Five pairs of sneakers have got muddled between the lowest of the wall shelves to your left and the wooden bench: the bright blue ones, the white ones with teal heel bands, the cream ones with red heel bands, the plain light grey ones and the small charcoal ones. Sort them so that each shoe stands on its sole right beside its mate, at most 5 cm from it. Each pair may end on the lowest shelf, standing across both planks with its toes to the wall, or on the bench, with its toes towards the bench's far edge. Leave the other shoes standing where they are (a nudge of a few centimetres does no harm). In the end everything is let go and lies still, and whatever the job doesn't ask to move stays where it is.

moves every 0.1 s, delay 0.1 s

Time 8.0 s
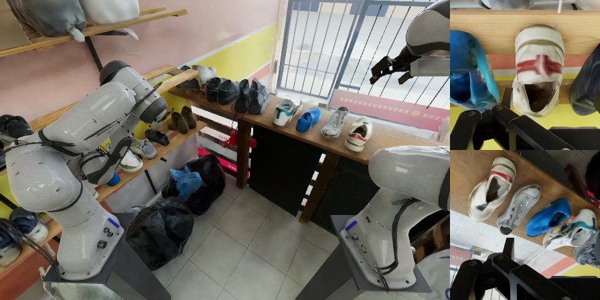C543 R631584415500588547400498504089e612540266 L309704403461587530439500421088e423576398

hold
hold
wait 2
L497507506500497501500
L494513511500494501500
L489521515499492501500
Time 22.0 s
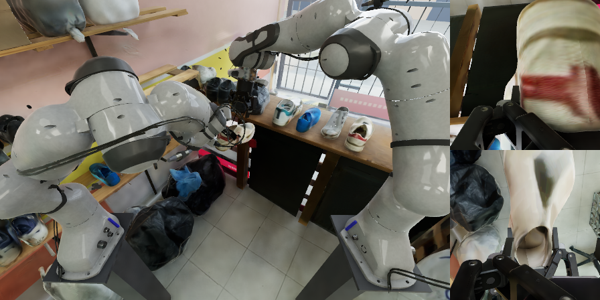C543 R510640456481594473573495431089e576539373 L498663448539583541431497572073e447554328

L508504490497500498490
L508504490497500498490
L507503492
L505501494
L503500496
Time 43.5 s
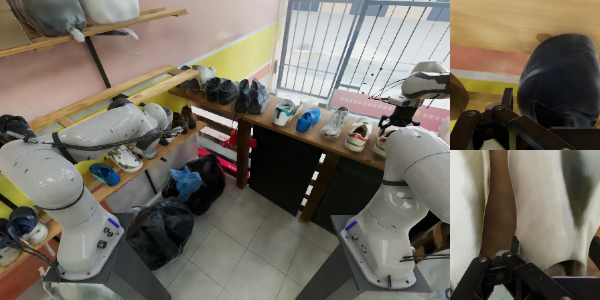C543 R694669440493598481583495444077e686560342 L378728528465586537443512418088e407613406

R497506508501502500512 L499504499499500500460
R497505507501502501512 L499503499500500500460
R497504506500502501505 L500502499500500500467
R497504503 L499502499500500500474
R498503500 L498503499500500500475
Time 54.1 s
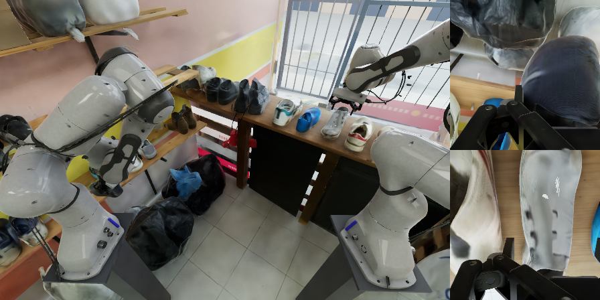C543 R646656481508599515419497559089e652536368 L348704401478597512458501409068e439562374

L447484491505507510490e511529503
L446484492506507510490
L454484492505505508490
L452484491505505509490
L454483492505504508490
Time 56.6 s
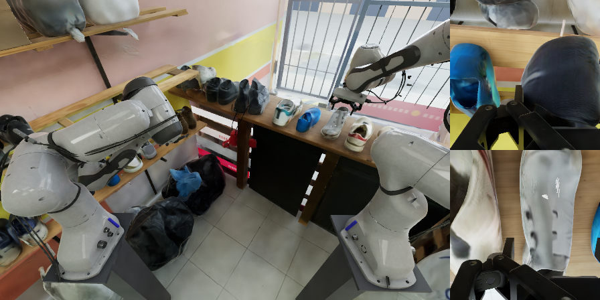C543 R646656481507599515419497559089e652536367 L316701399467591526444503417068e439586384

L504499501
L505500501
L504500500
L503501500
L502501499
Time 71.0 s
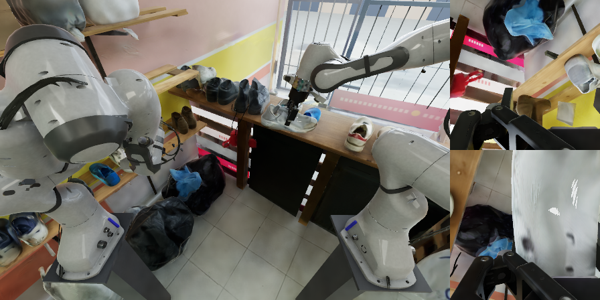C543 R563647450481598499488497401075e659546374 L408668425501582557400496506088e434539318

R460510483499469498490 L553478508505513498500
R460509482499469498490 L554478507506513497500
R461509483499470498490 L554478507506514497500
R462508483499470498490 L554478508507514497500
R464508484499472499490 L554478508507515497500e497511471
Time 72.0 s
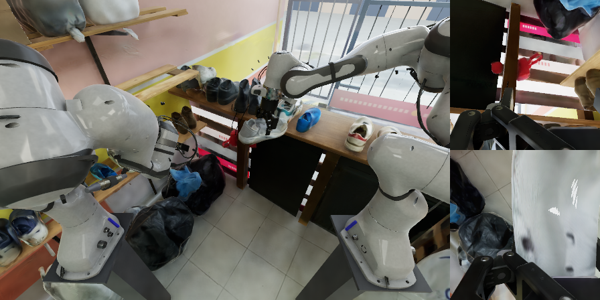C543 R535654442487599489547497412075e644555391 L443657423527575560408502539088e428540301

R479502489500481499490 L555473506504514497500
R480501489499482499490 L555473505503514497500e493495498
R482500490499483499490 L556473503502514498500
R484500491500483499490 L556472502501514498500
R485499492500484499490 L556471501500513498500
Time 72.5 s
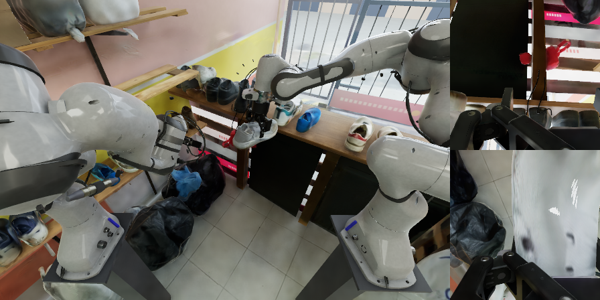C543 R527656440489599488562497421075e638559396 L460650423538573557416502554088e425538300

R486499492500485499490 L556471500498512497500
R490497493499489499490e493508506 L556470500497512497500
R495496494499492499490e497507504 L555469499497511497500
R498495495499494499490 L551470500497509497500
R500493495499494500490 L550470500497508497500
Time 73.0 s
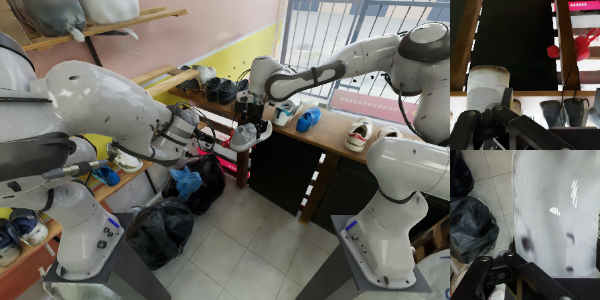C543 R524658439491599487568496426075e634561398 L477643422547574548426503568088e422533303

R500492494499494500490 L550470500497508497500
R500491493500495500490 L541474502498506498500
R499491493500496500490 L537476504499504498500
R500493495e504502500 L534478504499503498500
R501496496e505504500 L533480503499503498500
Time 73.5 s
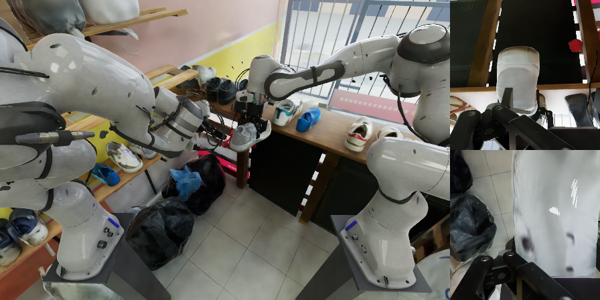C543 R523656439492599486571496429075e634562398 L489637420552575541433505574088e419529309

R502499497 L532481503
R502501499 L526483503
R502502499 L524484504500500499500
R501502499 L522485504
L522486504
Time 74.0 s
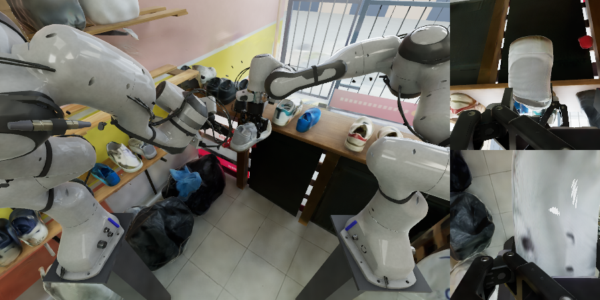C543 R524656438492599486571496430075e635563398 L495635419554575539436506577088e418528311

L519487504
L519487504501500499500
L519486504
Re502505502 L520486504
Re502506502 L518486505
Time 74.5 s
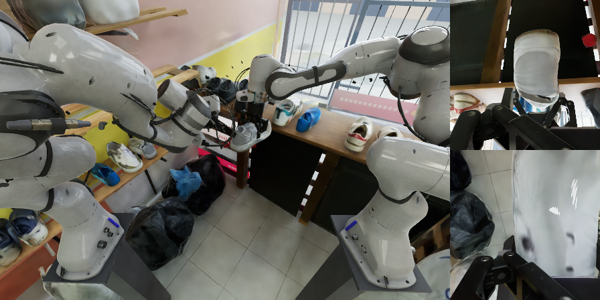C543 R524656438492599486571496430075e636564399 L498634418554575538437506578088e418528311

L516487505
L513488505
L512489505
L512490505
L512490505
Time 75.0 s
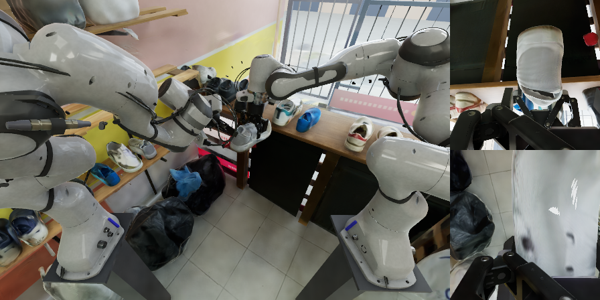C543 R524656438492599486571496430075e636565399 L499633419554575538437506577088e419528311

L510491504
L507494503
L503497501
hold
hold
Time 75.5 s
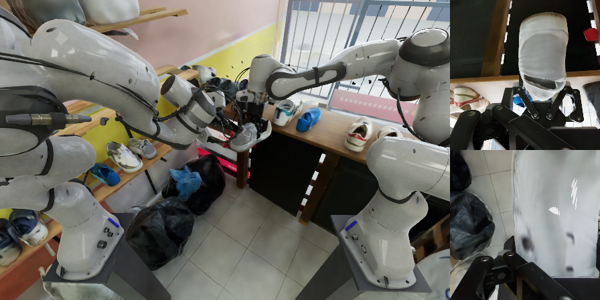C543 R524656438492599486571496430075e636565399 L502630420555574539436506577088e419528313

L499501499
L499501499
L499501500
L498501500
L498501500
L498501500
L498501500
L498501500
L504507504499501500500
L511512508498502501500
L518518512497503501500
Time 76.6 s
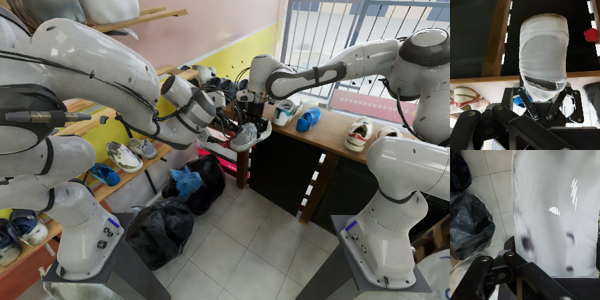C543 R524656438492599486571496429074e636565399 L502632420554575538436507577088e420528314

L524520516498503501500
L526524518
L526528518
L526531518
L525530517
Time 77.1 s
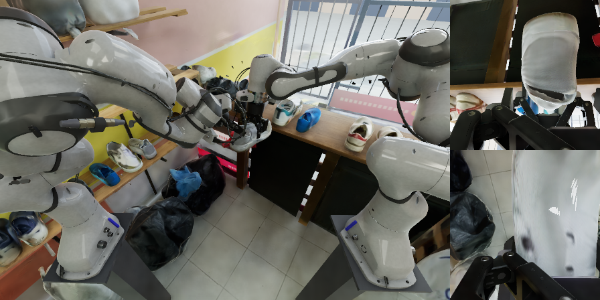C543 R524656438492599486571496429074e636565399 L509639424555576534439509578088e428533317

L521526515e533532500
L519522513e528528502
L518519512
L516516511
L514514509
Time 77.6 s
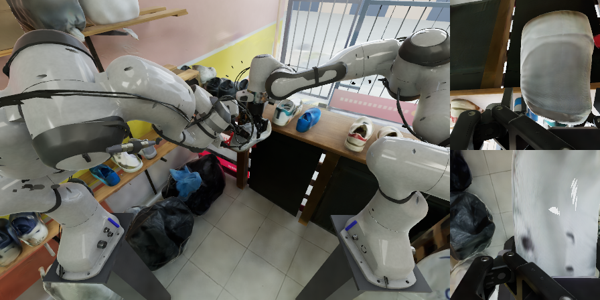C543 R523656438492599486571496430074e636565399 L514646428554577535438507578088e436541318

L513514508
L512514507
L512514507
L512514507
L510512506
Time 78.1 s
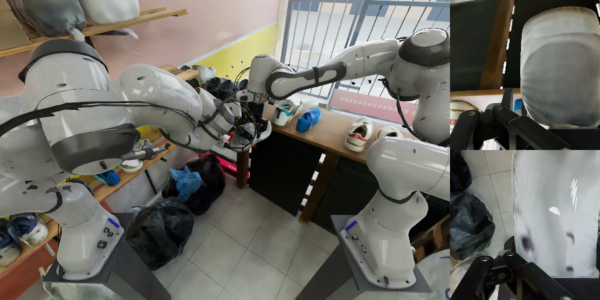C543 R523656438492599486571496430074e636565399 L516648429554576536438507578088e439544318

L508510505
L507508504
L507507503
L506507503
L505506503500500500460
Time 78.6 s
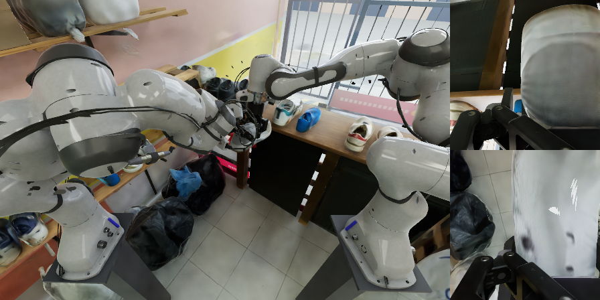C543 R524656438492599486571496430074e636565399 L518650430554576535438508578088e440546319

L503505503500500500460
L502504502500500500460
R498498498 L501502501500500500460
R496497498 L501501500500500500460
R495496497 L500500500499500500460
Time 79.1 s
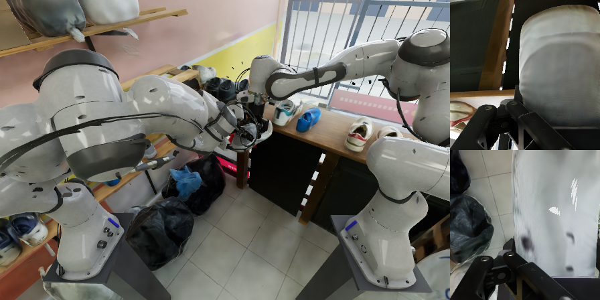C543 R525657439493599486571495429074e636565399 L518651431554576536438507578067e442548318

R495496497 L500500500499500500460
R495496497 L500500499499500500460
R495496497
R495496497
R495496497
R495496497
R495496497
R495496497
R495496497
R495496497
R495496497
R495496497
R495496497
R495496497
R495496497
R495496497
R495496497
R495496497
R495496497
R495496497500500501514
R495496497500500501514
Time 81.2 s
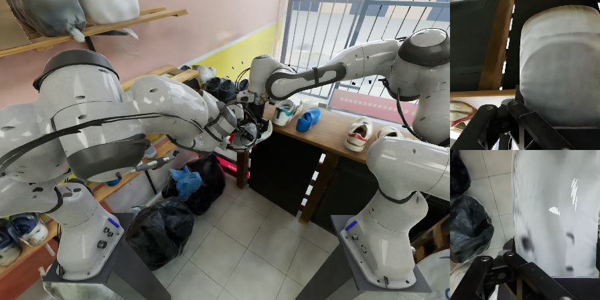C543 R525657439493599486571495429074e636565399 L518651431554576536438508578066e442548319

R495496497500500501514
R497498498500500501507
R506506500 L500496501
R512512502499502498500 L501492502
R512512503499502498500 L501492502
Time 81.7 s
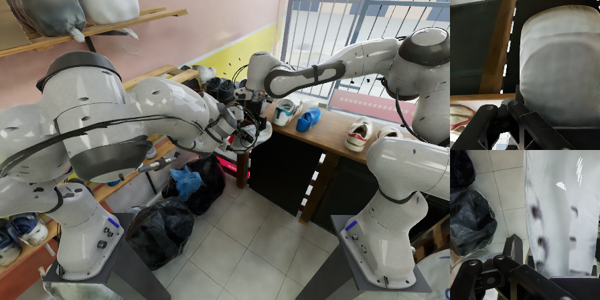C543 R521654437491599487572498431088e635565399 L518653430554577534438508578066e442548319

R510509502 L500492502
R506504501 L498493502
R502501500 L498495501
L498496499
R500492500 L499498498
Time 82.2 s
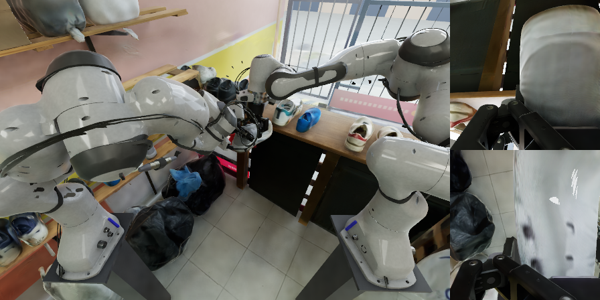C543 R524656438492599486571496430088e636565399 L519651431554576535438508578066e442548319

R501485501 L499498497
R502478502 L499499497
R503473504 L499500497
R506471505 L498501497
R508471505500499497500 L498501497
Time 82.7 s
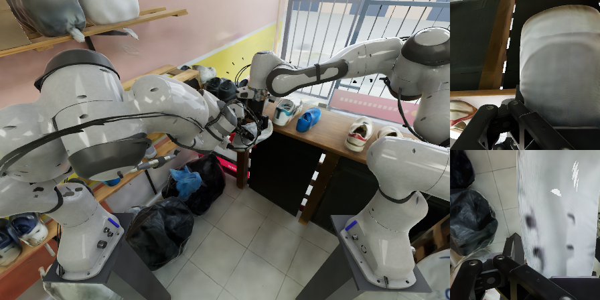C543 R522651438489598486570498429088e637564398 L519650431554576535438508578066e442548319

R509470505500498497500 L497502498
R509470506500498496500 L498502498
R509470506500497497500 L490503503500498501490
R509469506500497497500 L483505508501495503490
R513469508500497497500 L474507514501491504490
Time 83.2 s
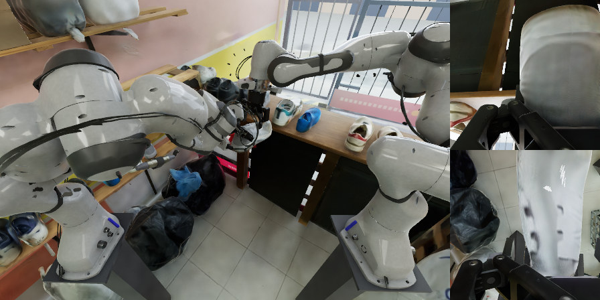C543 R523642440489598486569498428088e638561396 L517651431553577536437507577066e442547319

R516468511500497497500 L468509518500488504490
R526473517500497497500 L464510520500486504490
R535477521500496497500 L461512523500485504490
R542485524500496497500 L460513525500484504490
R545491525500496498500 L459514527500484505490e506506512
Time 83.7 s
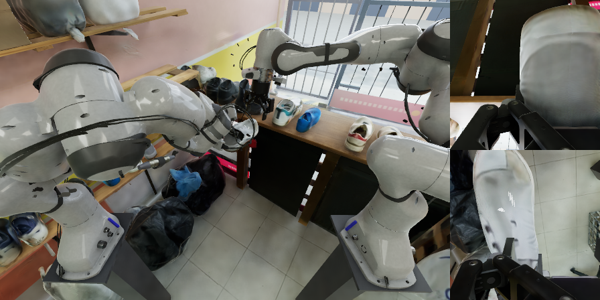C543 R530634445489598486570498429088e641558394 L503654437542579544424504565066e442548320

R546495525500496498500 L459515529500484505490e507507514
R545497524499495498500 L459516529500484505490
R544499523499495498500 L459515528500484504490
R542500523499495499500 L459515528501483504490
R542502524499495499500 L458516528501483505490
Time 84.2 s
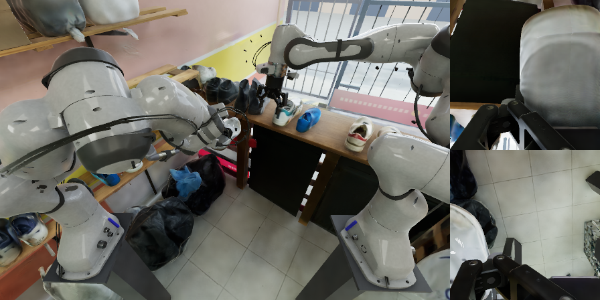C543 R547634455490599487571498430088e648558391 L488658446529582550413501549066e443548324

R542504524499496499500 L458517528501483505490e512515515
R542506525499496499500 L457518529501482505490e513518515
R542507525499496499500 L456519529502482505490
R542507526499495499500 L456519530502482504490
R542507526499495499500 L456519531503482503490
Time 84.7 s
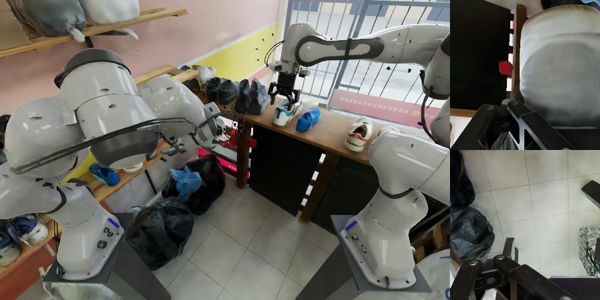C543 R562636463490599486572498431088e654559388 L473662453514583554405497530066e445551328

R542508527499495499500 L456520532504483503490
R541509527499495499500 L456520533504483502490e515526522
R541509528499495499500 L456520534504483502490e514526525
R541510528499496500500 L457520535504484501490
R541510528499496500500 L459519537503484500490
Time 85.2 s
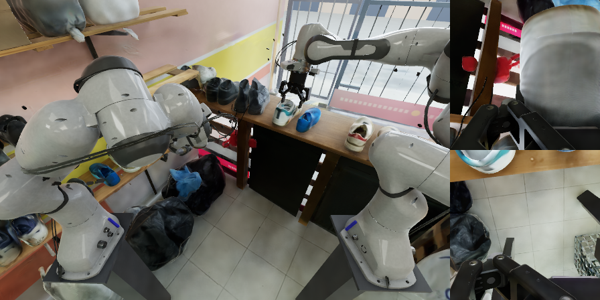C543 R577638472490599486574498433088e657561387 L457667462502582557401496510066e448555334

R542510527499496500500 L460518538504484500490
R542511527499495499500 L461518537504484500490
R541511527499495499500 L462519536504485501490
R541511528499495499500 L462520535504485501490
R540512528499495500500 L462521535504485501490
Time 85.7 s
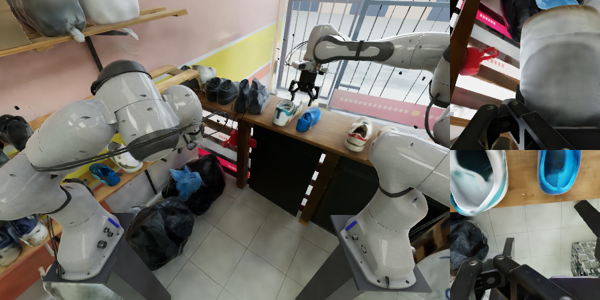C543 R592642481490599486575499434088e659565387 L443671471494581558400499491066e450561342

R539513528499495500500 L462521535504486501490e508533530
R538514527498496499500 L463521534504486501490e506532531
R535515526498496499500 L463520534504487501490
R531515526498496499500 L463519533504487501490
R527515525498495499500 L464519532504487501490
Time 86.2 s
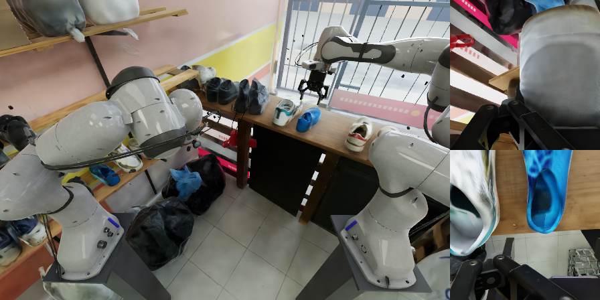C543 R606646490489599487577500436088e660569389 L431676480485580558403500475066e451567351

R524516523498495499500 L464519531504487502490
R521517521498496498500 L465520530503488502490
R519518520498496498500 L465521529503488502490
R517518518498496498500 L465521528503489502490
R515517517498496498500 L465520528502489501490e500536523
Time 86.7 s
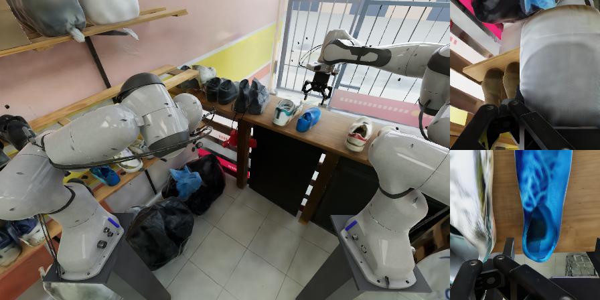C543 R613651497489599487578500437088e658573392 L421679487477579557408502461066e451574357

R512518513498496498500 L465519528502489501490e499535523
R510519509497497498500 L465518527502489501490
R507519505497497498500 L465518526502490502490
R505519502498497498500 L466518525502490502490
R503514502498497498500 L466518525501490502490
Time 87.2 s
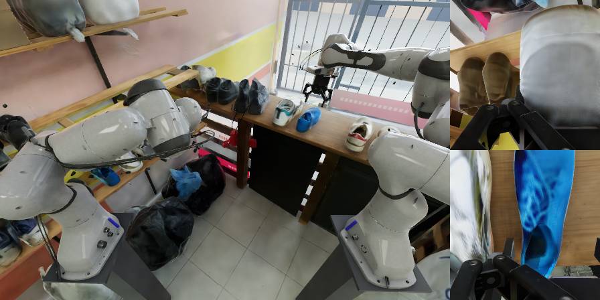C543 R616656500490598486579500438088e656577394 L411683494471578556414505449066e451580364

R503509502498497499500 L466518524501490502490
R503506503499498499500 L466518524501490503490
R503504503499498498500 L466518523502491503490
R503504503499498498500 L467518523502491503490e493534520
R503504503499498498500 L467519522501491503490e491532521
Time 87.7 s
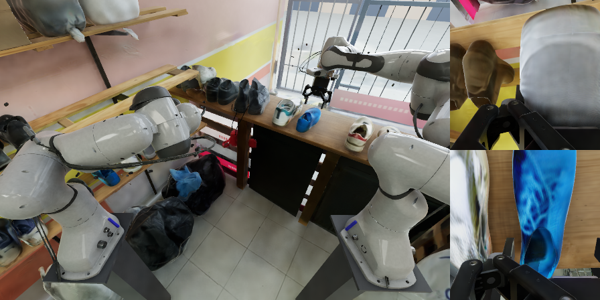C543 R616658500490598486579499438088e655578395 L403686500465577554420506440066e449587369

R502503502 L467518521501491502490
R502503501 L467518521501491502490
L467518520501491502490
L467519519500491503490
L467519519500492503490e487528521
